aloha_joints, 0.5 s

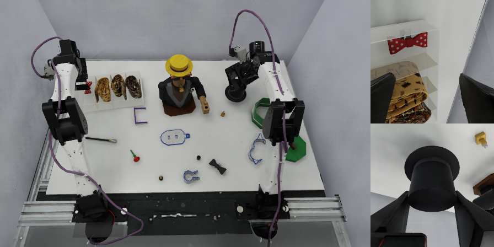R joints 2 127 120 -54 -17 -27, 519 -252 122, 45 31 -84, -56 83 1, 69. L joints 13 134 126 -50 -13 -87, 567 442 110, 44 34 -83, 85 14 51, 85. Camera -170 17 962, 50 -3 -87, -2 -100 3
[0.226, 2.344, 2.198, -0.874, -0.229, -1.513, 0.93, 0.035, 2.222, 2.094, -0.934, -0.301, -0.472, 0.76]

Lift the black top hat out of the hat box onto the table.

[0.226, 2.344, 2.198, -0.874, -0.229, -1.513, 0.94, 0.057, 2.301, 2.043, -0.812, -0.240, -0.406, 0.31]
